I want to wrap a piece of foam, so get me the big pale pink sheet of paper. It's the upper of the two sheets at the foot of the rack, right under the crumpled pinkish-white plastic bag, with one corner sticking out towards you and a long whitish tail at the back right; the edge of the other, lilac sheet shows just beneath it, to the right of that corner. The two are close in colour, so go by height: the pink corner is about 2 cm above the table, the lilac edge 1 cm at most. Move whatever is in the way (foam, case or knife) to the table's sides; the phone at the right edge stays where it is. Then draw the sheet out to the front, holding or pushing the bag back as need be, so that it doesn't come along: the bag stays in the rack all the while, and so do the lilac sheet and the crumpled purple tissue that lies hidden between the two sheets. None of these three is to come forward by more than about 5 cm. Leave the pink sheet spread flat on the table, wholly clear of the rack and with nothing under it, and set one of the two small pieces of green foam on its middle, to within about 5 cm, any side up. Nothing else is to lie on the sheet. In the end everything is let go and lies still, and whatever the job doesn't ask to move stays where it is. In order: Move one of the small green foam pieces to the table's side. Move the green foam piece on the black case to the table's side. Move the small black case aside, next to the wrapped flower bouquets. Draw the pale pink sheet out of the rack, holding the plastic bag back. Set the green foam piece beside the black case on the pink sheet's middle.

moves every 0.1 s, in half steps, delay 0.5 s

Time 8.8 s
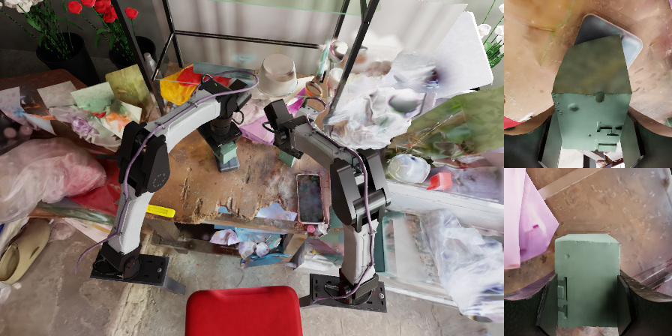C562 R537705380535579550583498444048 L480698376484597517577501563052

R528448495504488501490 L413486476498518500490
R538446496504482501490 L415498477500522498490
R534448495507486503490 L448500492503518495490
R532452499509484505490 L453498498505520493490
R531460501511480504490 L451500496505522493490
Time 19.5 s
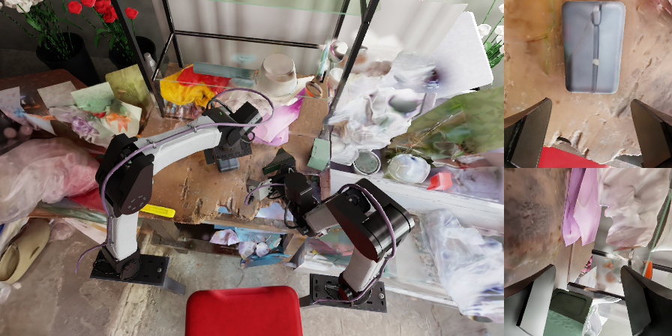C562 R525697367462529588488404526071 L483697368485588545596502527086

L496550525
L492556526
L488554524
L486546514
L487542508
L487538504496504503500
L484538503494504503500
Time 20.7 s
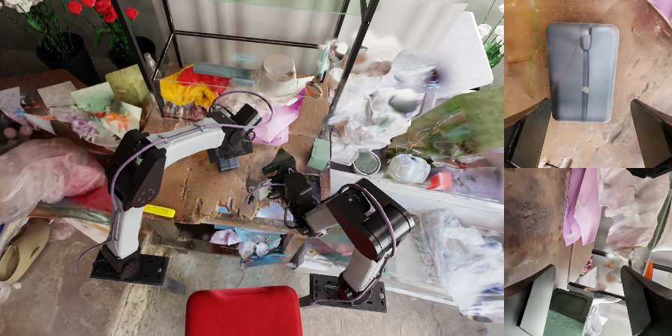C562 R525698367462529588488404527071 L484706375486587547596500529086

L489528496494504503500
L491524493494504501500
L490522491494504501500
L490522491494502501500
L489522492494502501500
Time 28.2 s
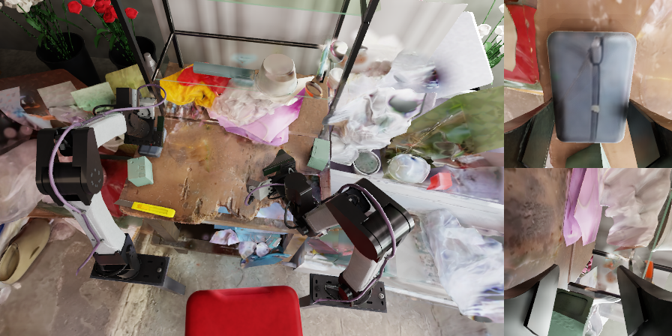C562 R525698367462529588488404527057 L416712389505588547599500489080

R494512515 L493450469
R492518524 L516434463502502502500
R489510534 L541416465512504498500
R486492541511500506500 L552416473516506497500
R483480547513498508500 L572436484518506497500
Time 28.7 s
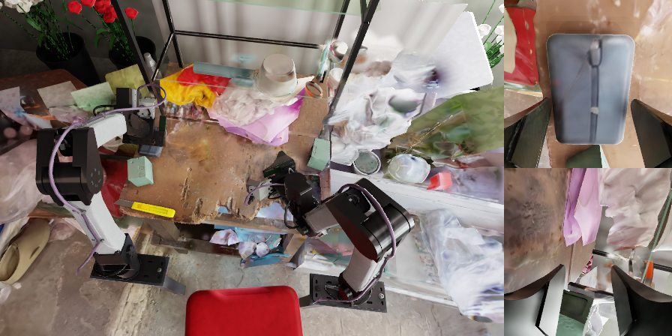C562 R525698367462530588488404527050 L416712390505588547599500488086

R480478550515498508500 L580456493517506495500
R478480552515498508500 L585468500521504494500
R482478541513498508500 L556466509521500494500
R484474539513496506500 L554454522528498495500
R484472539513496506500 L561446528534496495500
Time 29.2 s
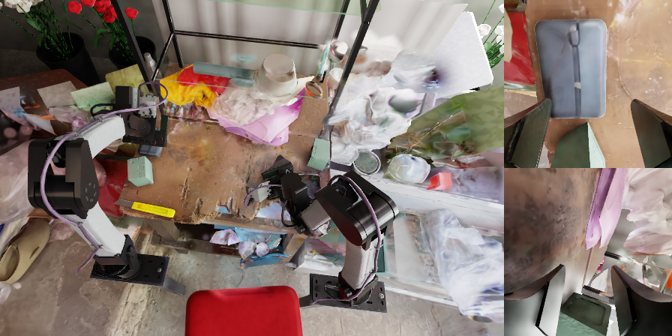C562 R525707368464536586484407533050 L421703385508586551599500484086

R483476545513498506500 L576444530536498494500
R484476537511498506500 L561448524530498495500
R486476537511498504500 L557448529531496493500
R488478536509498505500 L560448531533496493500
R486480541509498503500 L574448530535498492500
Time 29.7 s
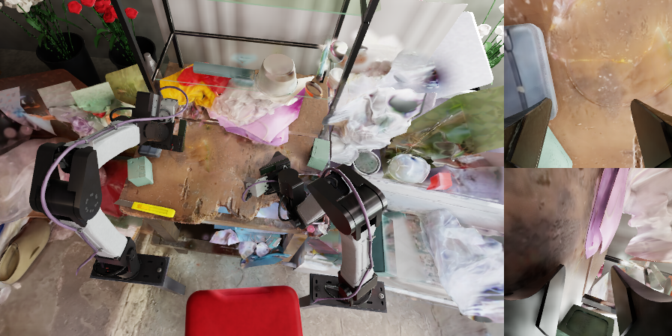C562 R523709374464535587486406532050 L438703383515583554597498476086

R489482532507498503500 L561448526531498493500
R489486530506496501500 L559448529531498491500
R489490532 L561454528531496491500
R488492538 L576456530533498491500
R489490532 L561462524527498492500
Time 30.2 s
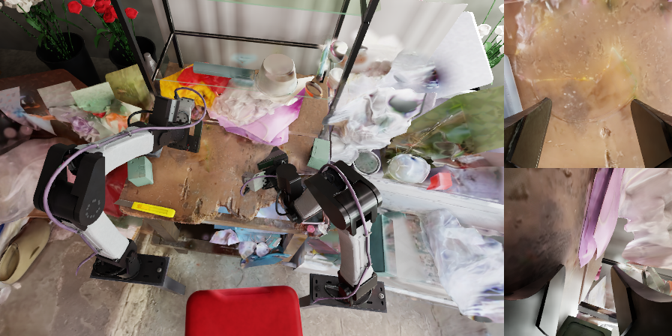C562 R522709378464532587487405529050 L451702384520576561596498471086

R491490522 L561468526527496492500
R492490515 L562472530527496492500
R494490513 L572472531527496492500
R494488513 L563472526525498492500
R494488515 L555462529525496490500
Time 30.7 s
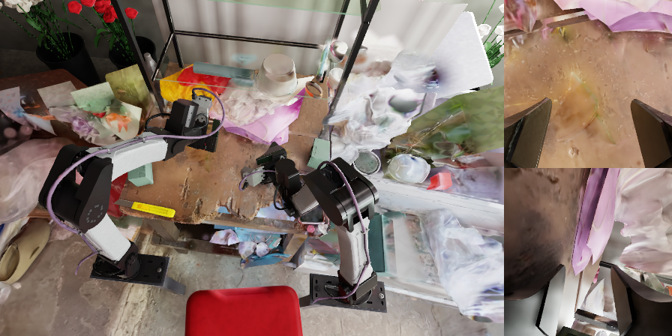C562 R521708383463531588488405528050 L466697386528566570593499464086

R494490513 L547452537526494488500
R497494509 L546452535524494488500
L546452533522494488500
L542450534522494488500
L536446535522494488500
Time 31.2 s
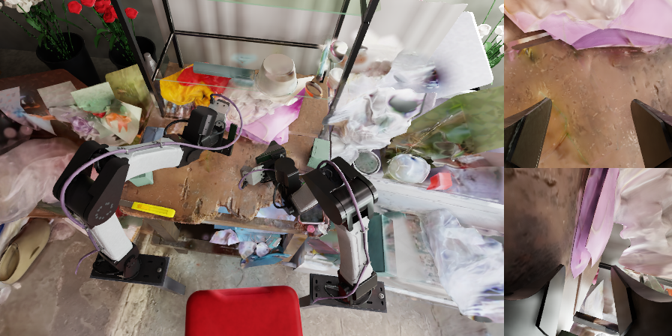C562 R520708384463530588488405528050 L479698386532559574591501459086

L534446535520494489500
L532448533520494489500
L533450531518494489500
L533452529519494491500
L527452530517494491500
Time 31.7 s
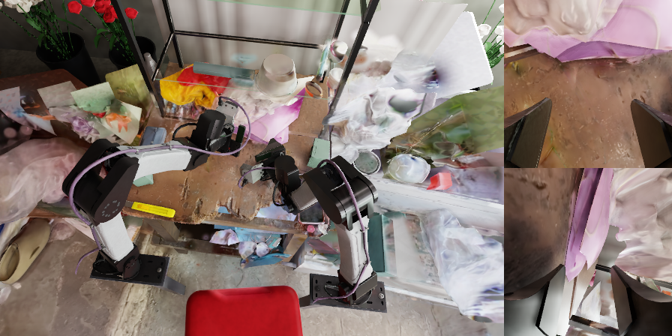C562 R519707385462529588487404526050 L485698387535555576590502457086

L521452529517494491500
L513452528515492491500
L513454528515492491500
L512456526515492491500
L512456526515494491500
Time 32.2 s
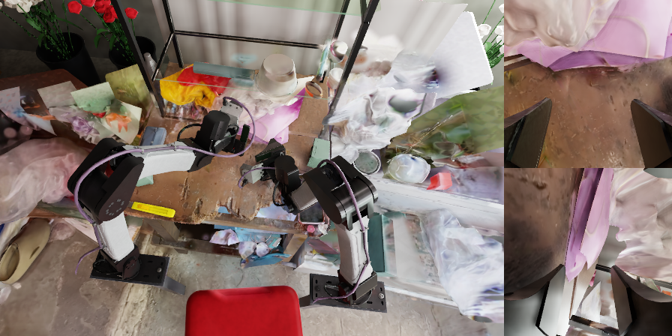C562 R519707385462529588487404526050 L489697388536552578590503456086

L512462522513494492500
L509474515507496495500
L503488506
hold
L500504498
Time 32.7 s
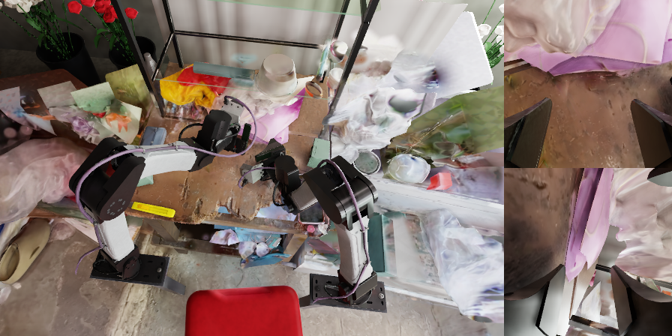C562 R519707385462529588487404526050 L490695389536549579590503457086

L500504498
L500504498
L500504498
L500504498
L500504498
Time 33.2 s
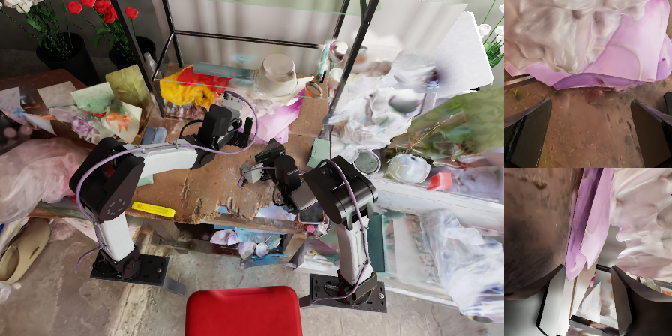C562 R519707385462529588487404526050 L491691392536544583591503459086

L500504498
L500504498
L500504498
R497500509 L500504498498500500460
R496502515 L500502498498500500460
R495504521 L500502498498500500460
R495508521 L500502498500502500460
R493510521 L508506511500502500460
R491510520 L518512523500502500478
R489508520 L531518543
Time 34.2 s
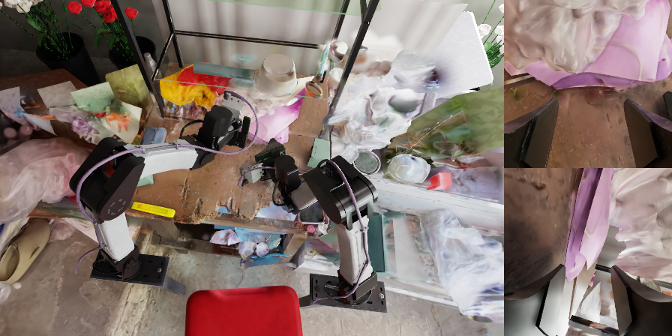C562 R519707386462529588488404526050 L491691392535544582591502460059

R491508520 L539522554
R491510518 L542522558
R492510515 L537522553
R493512509 L525516539
R494508503 L517514532
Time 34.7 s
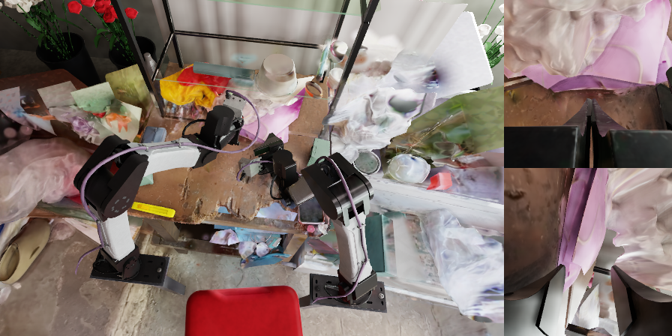C562 R518707391463528589489404525050 L493692394535545582592502460000

R494506501 L513514528
R496504499 L513514528
R496504499 L508516521
R496502499 L503516518
R496502499 L501514518
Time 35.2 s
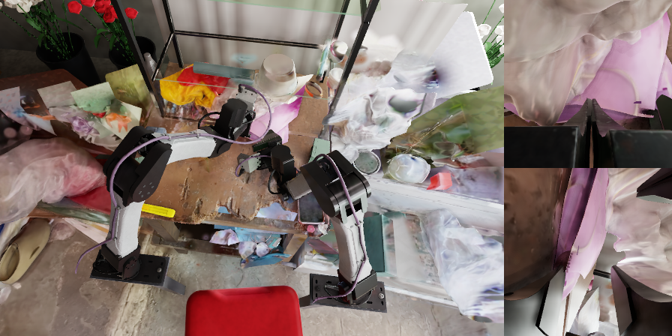C562 R517708395463528589488404526050 L501697404536544583592502460000

R496502499 L501512520
L499512520
L497514519
L494512515
L493512509
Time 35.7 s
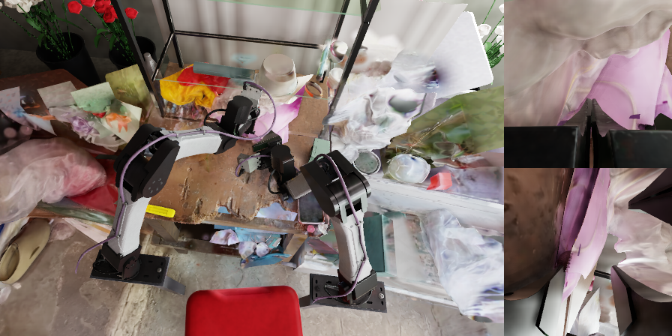C562 R517708395463529588488404526050 L505698409536543583592502460000

L493510505
L495508505
L495508505
L495508505
L495508505
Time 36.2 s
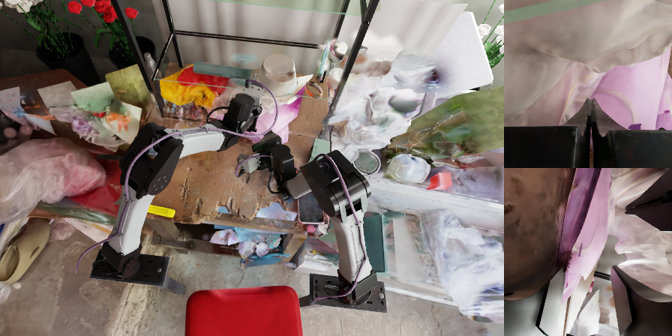C562 R517708395462529588487404526050 L506699411535543583592502460000

L496504503
hold
hold
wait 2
R501496492
R504492485
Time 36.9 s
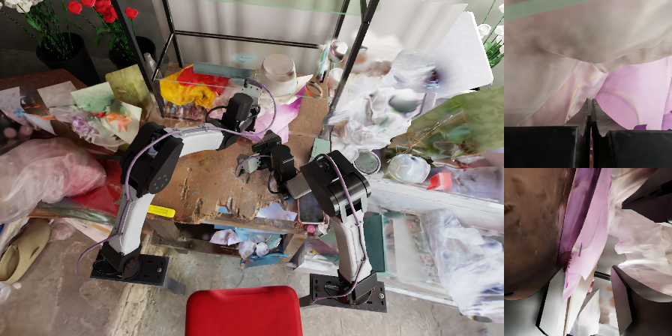C562 R517708395462529588487404526050 L505701412536544582591502460000

R508492474
R512492464
R515492457
R515490455
R512488462
R508488476
R506490487
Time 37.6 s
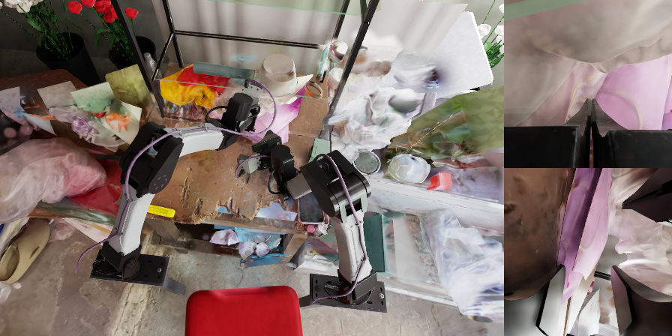C562 R517708394462529588487404526050 L505701412536545582591502459000

R505492493
R504492499
R502492502
R501492506
R501492506
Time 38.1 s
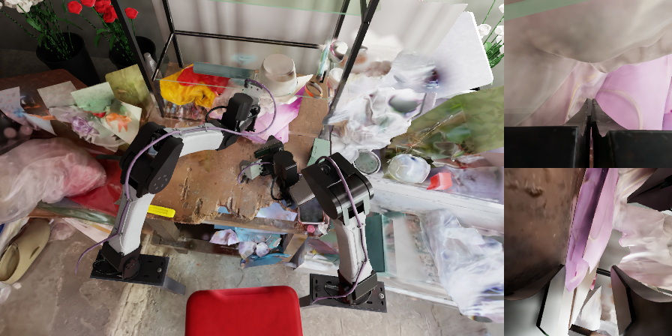C562 R519709390462530587487405527049 L505701412536545582591502459000

R501492506
R502496502
R504498499
R504498499
R504498499
R504498499
R504498499
hold
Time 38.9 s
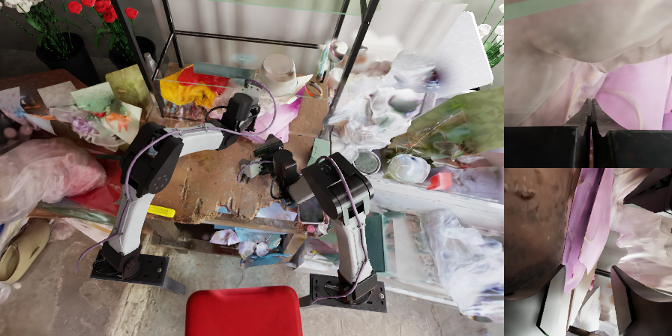C562 R518708390462529588487404526049 L505701412536545582591502459000

R500500502
R499500504
R497500509
R496500513
R496502515
R498506512
R500510512
R500510514
R498510514
R498510514
R496510515
R497508517
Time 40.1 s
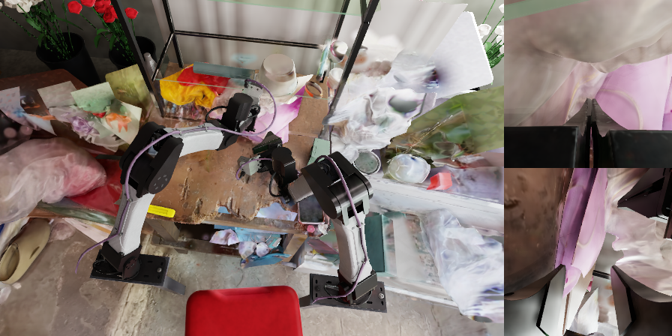C562 R517707392461528588488404525049 L505701412536545582591502459000

R498506512
R501504508
R503504506
R503504506
R503504506
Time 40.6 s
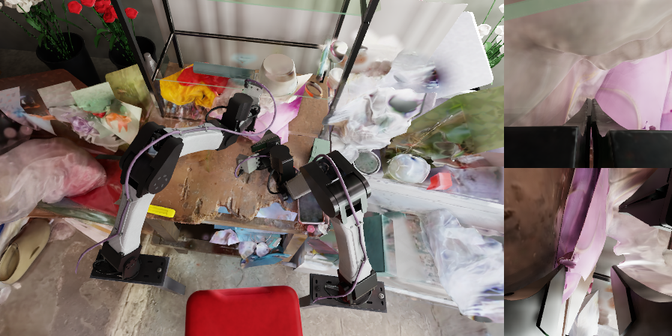C562 R516708395462529588487404526049 L505701412536545582591502459000

R503504506
R503504506
R505502503
R505500503
hold
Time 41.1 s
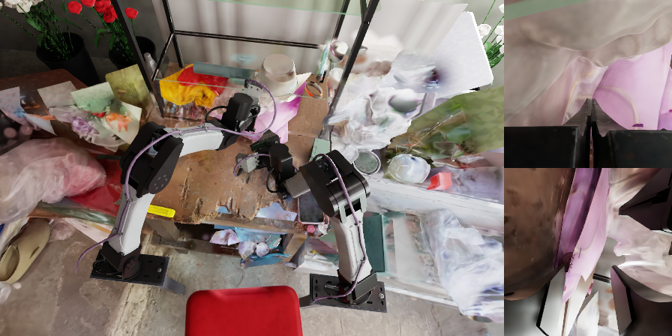C562 R516708395462529588487404526049 L505701412536545582591502459000

hold
hold
hold
hold
hold
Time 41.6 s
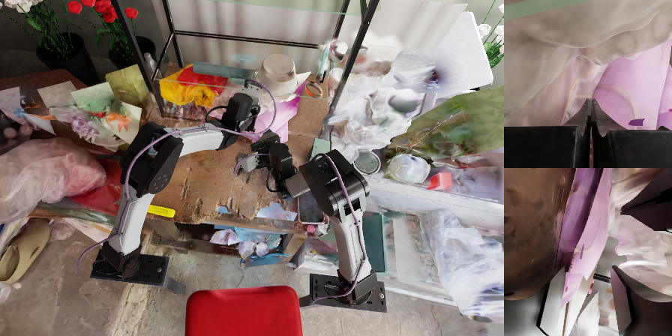C562 R516708396462529588487404527049 L505701412536545582591502459000

hold
hold
hold
R498500500500500500460
R498500502500500500460
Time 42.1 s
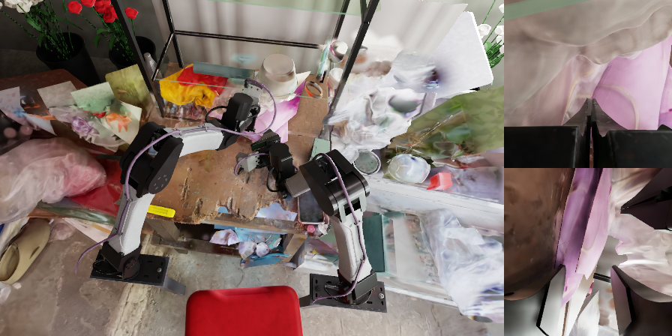C562 R516708396462529588487404527049 L505701412536545582591502459000

R499498504500500500466
R497496507500500500489
R497496507500500500491
R497496507500500500491
R497498505500500500491
R499498504
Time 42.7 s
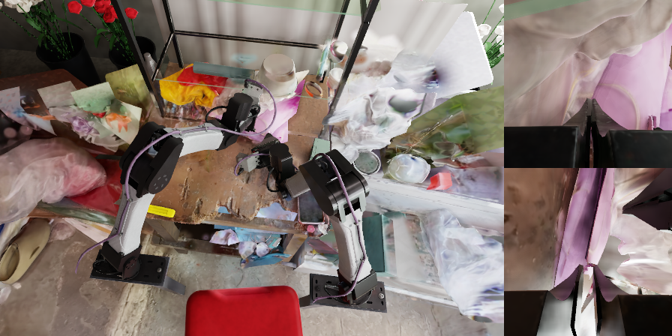C562 R516709396462530588487405527010 L505701412536545582591502459000

R498498502
hold
hold
hold
R492498489
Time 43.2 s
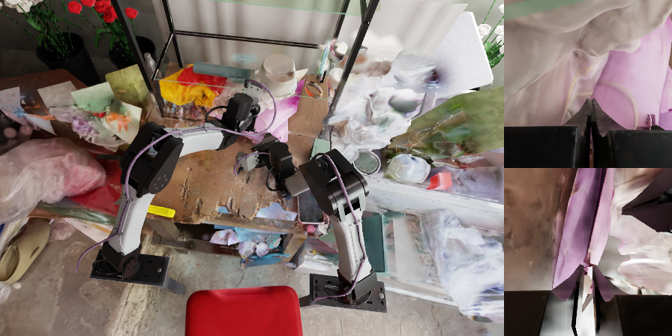C562 R516709397462530588487405527009 L505701412536545582591502459000

R488496478500502500491
R479496457500504502491
R474494439500506500491
R469492424500508500491
R469484422502508502491
R472472426505510503491
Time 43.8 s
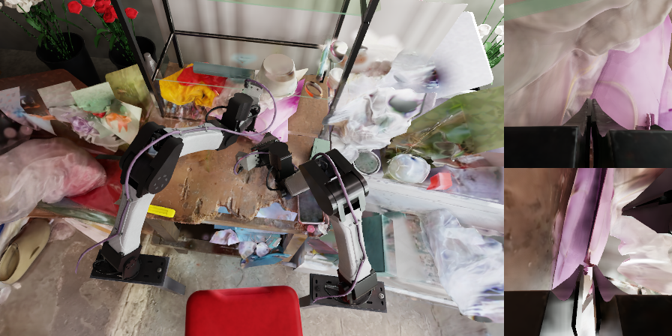C562 R516709397462530588487405527009 L505701412536545582591502459000

R476468427505510505491
R476466429505512505491
R474464427505512505491
R470464428507514505491
R472466428507516503491
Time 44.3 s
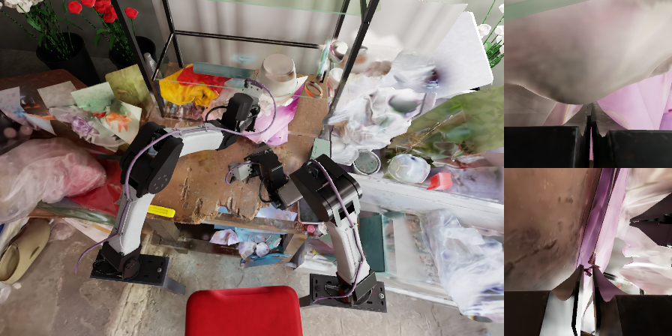C562 R510711387465532588486405529009 L505701412536545582591502459000

R472468430507518503491
R472472430504520501491
R471472432504522501491
R467470434505524503491
R462466439505526503491
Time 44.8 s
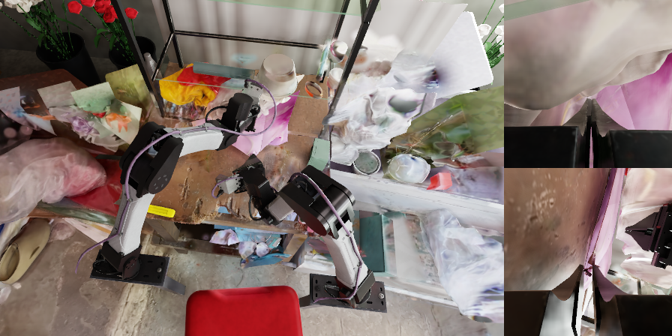C562 R501711374468532589487405529009 L505701412536545582591502459000

R464470439505526503491
R467480436502526502491
R471490436502526498491
R473500434501526496491
R475510431501526492491
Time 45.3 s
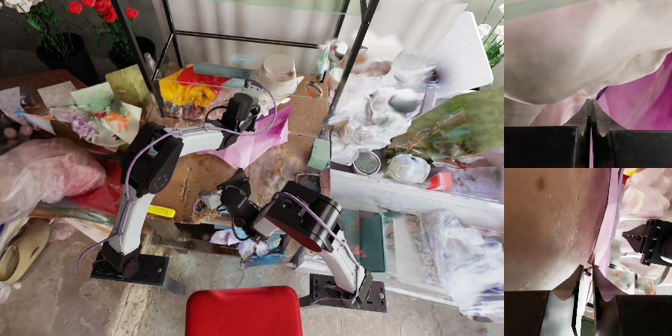C562 R491710361474531591489405529009 L505701412536545582591502459000

R480522428500526488491 L493500483
R482528428500526486491 L484498464
R489526431500526486491 L472496438
R493526434500526486491 L463480421
R507520446502522486491 L475460435507498495500
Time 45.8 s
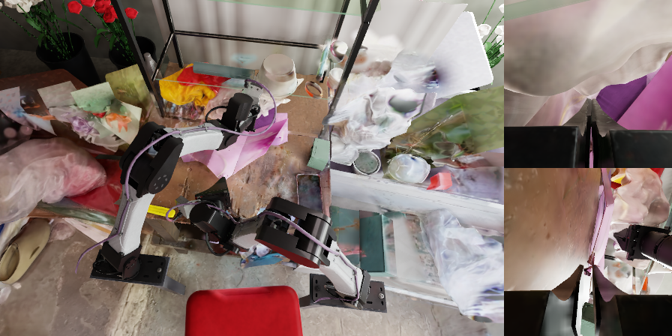C562 R477705349480528594498404528009 L505701412536545582591502459000

R522516464503518483491 L480442440511498492500
R535514480503512483491 L479440447511496492500
R535508490505510483491 L471450444507494495500
R527504492506508487491 L478460463507494495500
R525502492506506487491 L481466469505494495500
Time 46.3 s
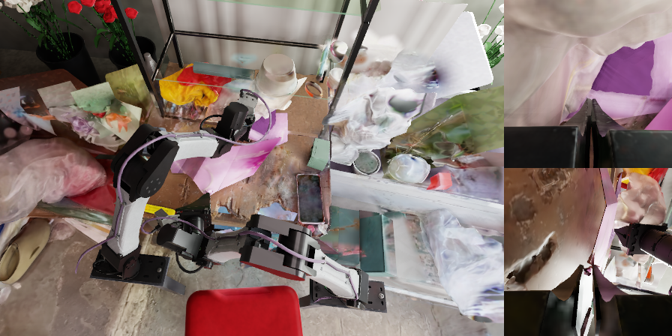C562 R466708337489529595502405530009 L500705403535550579591503458000

R523502492506506487491 L479474469506494497500
R521502494504504487491 L478476465504494497500
R517504495502504489491 L481472469504494497500
R511504494501502494491 L484472474504494497500
R505506495 L482480475502494498500
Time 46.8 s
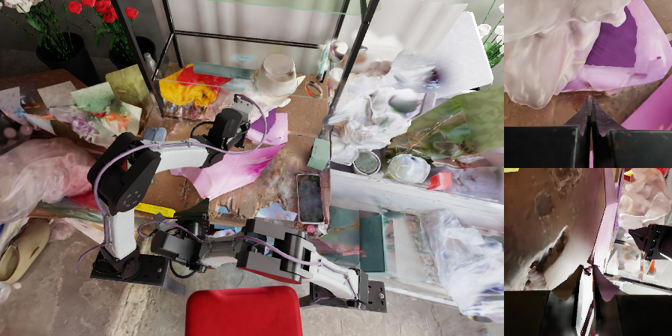C562 R467709334493530595501405530009 L497697393537547580590503457000

R501504496 L479488473
R500504498 L479492471
L479494471
L480496477
L481500481
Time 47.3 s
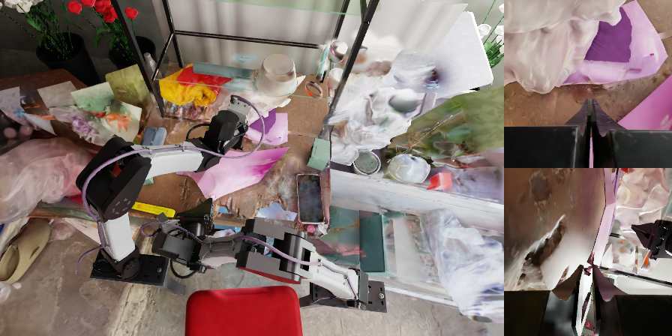C562 R469709334498528596498404528009 L496693389538545581590502457000

L481502485
L481504485
L483504485
L483502485
L486502488
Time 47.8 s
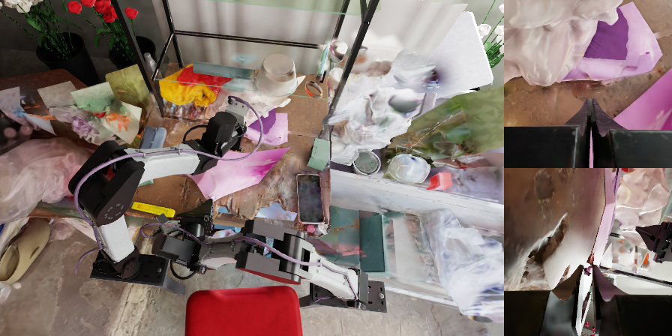C562 R470709333498528596497404528009 L495691387538544581590501457000

L493500493
L495502497
hold
hold
hold
hold
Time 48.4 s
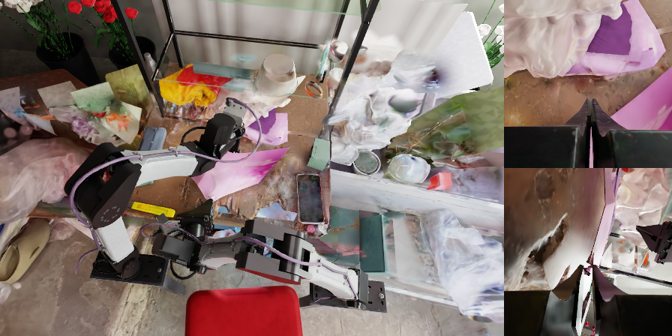C562 R470709333498528596497404528009 L493691386536545582591502459000

hold
R500500500500498500515 L502500500502500500540
R500500500500498500515 L502500500502500500540
R498498500500500500513 L502498500502500500540
R494494501 L501494504502500500540
R492494501 L501494504502500500540
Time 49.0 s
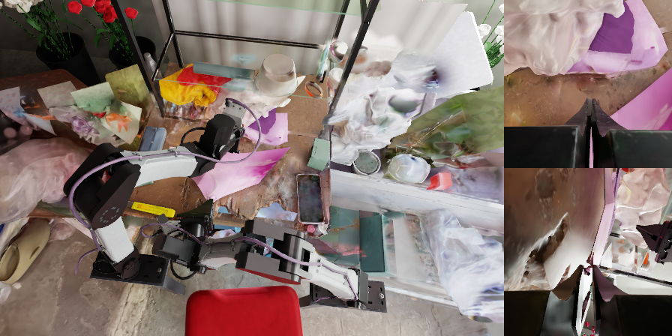C562 R470709333498528596497404528009 L492691385535545582591502460000

R492494501 L501494504502500500525
R492494501 L501494504502500500506
R492494501 L501494504
R494494501 L501494504
R496496501 L503494504
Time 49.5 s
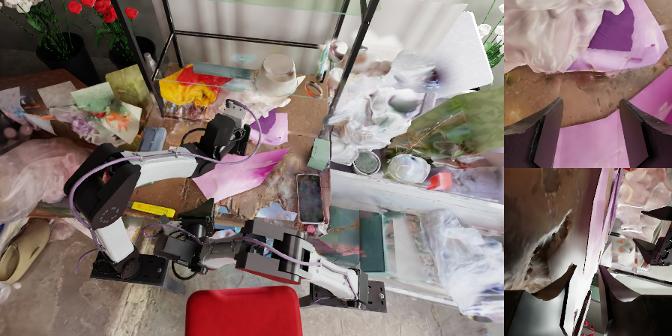C562 R471710333498528596496404528022 L492692385535545582591502459070

L503494504
R504500489498498500500 L476494492496494499500
R509500478498496498500 L452492478492490499500
R515500469496492499500 L427494463486484500500
R524498462494492499500 L411506454480480503500
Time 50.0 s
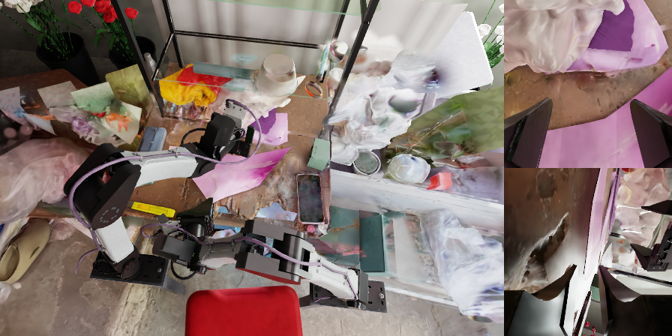C562 R470710333498528596497404528022 L492692385535545582591502459085

R528492459492492501500 L403520453475476506500
R529468469491492510500 L400532447471476509500
R539458475490490512500 L400536445469476509500
R544452483490490512500 L399536442469476509500
R527458490492492513500 L426536455473482508500
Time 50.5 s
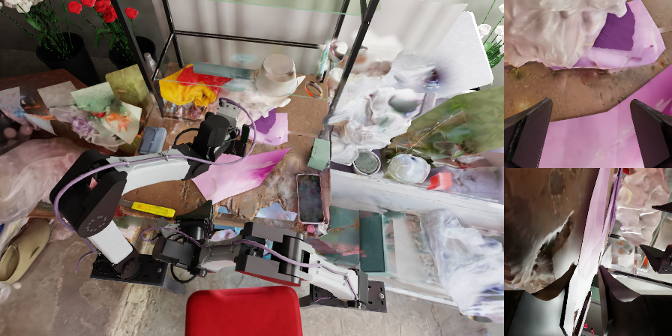C562 R470711331496529596494404529022 L488686382534544583593500462085

R521458492492492515500 L426538455473482508500
R525460494490490514500 L419538450471480507500
R539456494490488512500 L403536443469478507500
R526458496492490513500 L427532453475482506500
R522458496492490515500 L431534450473484507500
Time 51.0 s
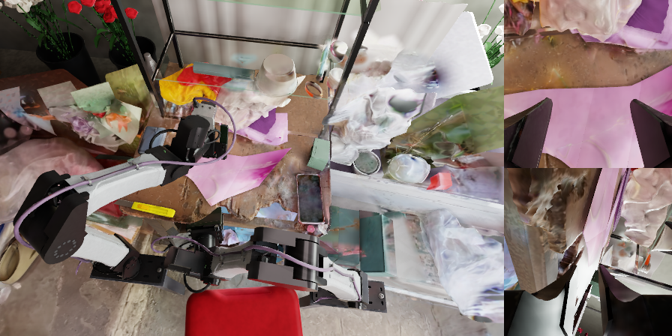C562 R477709325492534594491406533022 L472683374523552582597497475085

R526460498492490513500 L426540445471484507500
R540460497490488512500 L407538438467480507500
R542454499490488514500 L404532433467478507500
R541454501488488516500 L409532430464480506500
R541456501488488514500 L413538427462482504500
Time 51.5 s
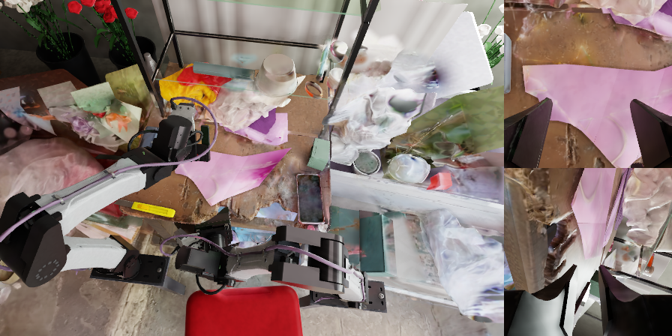C562 R483705324486539591492408538022 L459682369514558580599496486085

R527468502492492511500 L441540439466490504500
R530470499491490510500 L445540438466490502500
R536474498491490508500 L443538434466490502500
R548472496489488508500 L430532432465486500500
R536472498491492508500 L448528442470492501500
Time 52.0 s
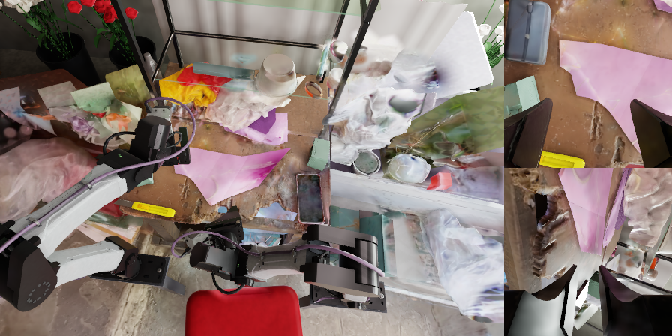C562 R490699323479544587492410543022 L442680362501565576600498501085

R532478497493492505500 L460530444471496499500
R530488497492492501500 L470528450471500499500
R536492496492492501500 L468524453473498498500
R532488499494494503500 L475522458476500500500
R528488497494494503500 L482518462477502498500
